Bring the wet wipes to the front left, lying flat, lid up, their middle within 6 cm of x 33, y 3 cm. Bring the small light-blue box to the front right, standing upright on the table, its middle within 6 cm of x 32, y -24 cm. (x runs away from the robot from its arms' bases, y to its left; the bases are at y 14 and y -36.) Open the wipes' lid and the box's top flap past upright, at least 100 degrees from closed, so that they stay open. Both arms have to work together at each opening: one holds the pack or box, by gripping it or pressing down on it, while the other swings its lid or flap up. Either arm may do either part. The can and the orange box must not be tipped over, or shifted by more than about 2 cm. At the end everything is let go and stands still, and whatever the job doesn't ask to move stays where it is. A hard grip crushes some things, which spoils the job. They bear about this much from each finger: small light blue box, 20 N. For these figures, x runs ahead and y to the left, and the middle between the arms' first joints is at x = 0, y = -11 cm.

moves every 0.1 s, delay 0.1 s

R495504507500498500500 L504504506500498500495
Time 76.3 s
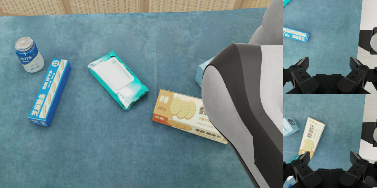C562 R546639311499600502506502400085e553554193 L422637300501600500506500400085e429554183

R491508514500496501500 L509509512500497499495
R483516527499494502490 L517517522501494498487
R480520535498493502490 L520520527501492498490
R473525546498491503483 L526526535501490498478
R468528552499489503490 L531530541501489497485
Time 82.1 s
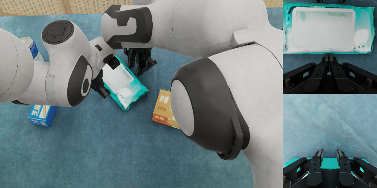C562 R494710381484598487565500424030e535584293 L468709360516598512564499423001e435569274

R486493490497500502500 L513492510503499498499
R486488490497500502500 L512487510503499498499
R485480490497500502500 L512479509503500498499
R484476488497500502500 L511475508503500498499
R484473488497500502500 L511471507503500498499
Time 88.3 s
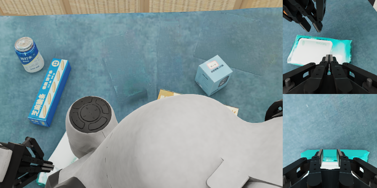C562 R466701306487599506456500410030e525554249 L441698295561578514480532407001e427548235

R495503503 L500512491504498494499
R500503501 L500514502
R501502500 L498514502
R502501498 L496511499
R502501498 L495511497
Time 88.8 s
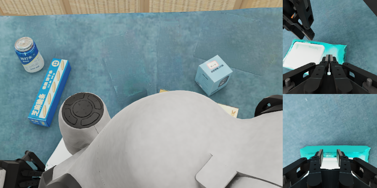C562 R464701307487599506456500410030e524555250 L442703293565574517483536408001e421550240

R502501498 L494511496
R502501499 L494510495
L494509495
L494508495
L494508495
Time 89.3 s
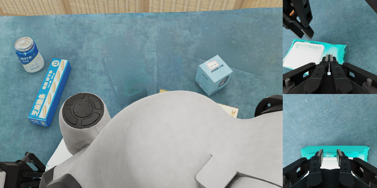C562 R465701307487599506456500410030e524555250 L442704293566573518484537409001e420550242

L494508495
L494508495
L494508495
L494508495
L495508495
R499503501500501499500 L494508495
R498505502 L494508495
R497506502 L495508495
R498506502 L495508495
R499505501 L495508495
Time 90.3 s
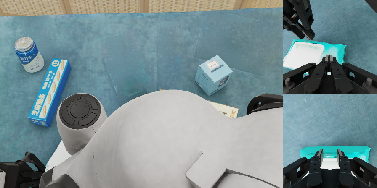C562 R464703307489599506455500411030e522556251 L442704293566573518484537409001e420550242

R499506501 L495508495
R499506501 L495508495
R499506501 L495508495
R499506501 L495508495
R500500500 L495508495
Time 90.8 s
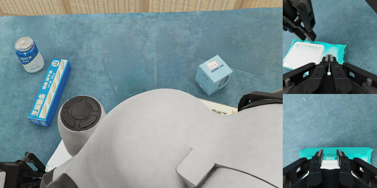C562 R465705307489599506455500411030e521556252 L442704293566573518484537409001e420550242

R500500500 L495508495
L495508495
L495508495
R498499501 L495508495
R496498502 L495508495
R494497503 L495508495
R493497504 L495508495
R494496503 L495508495
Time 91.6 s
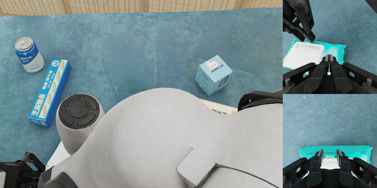C562 R463704308489599506455500411030e522556252 L442704293566573518484537409001e420550242

R495495503 L495508495
R494493503501500502500 L495508495
R494491503501500504500 L495508495
R493487503501500506500 L495508495
R492485503501500506500 L495508495
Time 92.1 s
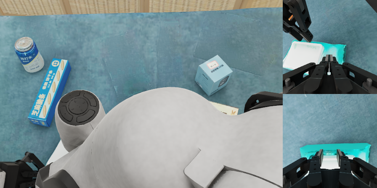C562 R463701308486599506455499411030e523555251 L442704293566573518484537409001e420550242

R490483504501500506500 L495508494
R489485504501501506500 L495508494
R496493501500500505500 L495508494
R504500498500500503500 L495508494
R507503497 L495508494
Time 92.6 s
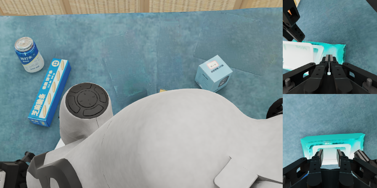C562 R461696309478597506455495411030e527554250 L442704293566573518484537409001e420550242

R503500498 L495508494
L495508494
L496508494
L496508494
L495508494
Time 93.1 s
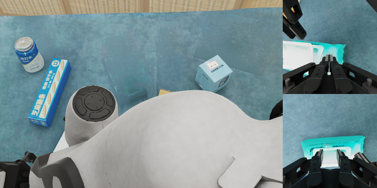C562 R461696309477597507455495411030e527553249 L442704293566573518484537409001e420550242

L495508494
L496508494
L496508494
R501508500501500502500 L495508494
R502515499501500503500 L495508494
R497515502 L496508494
